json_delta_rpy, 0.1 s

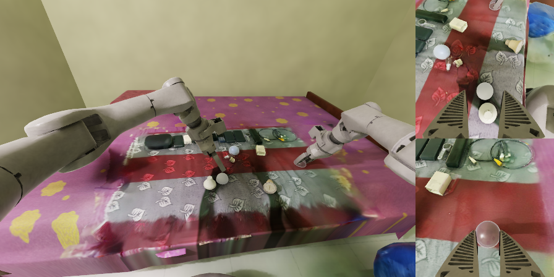R 709 -464 39, 44 8 -89, 17 -99 -1, 50. L 613 -25 117, 14 -40 -91, -94 -34 0, 78. Base. Camera 44 24 615, 84 0 -54, 0 -100 0

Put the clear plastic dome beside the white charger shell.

{"right": {"position": {"x": 0.6, "y": 0.1, "z": -2.4}, "rotation": {"roll": -0.2, "pitch": -0.1, "yaw": 0.1}, "grip": 0.38}}
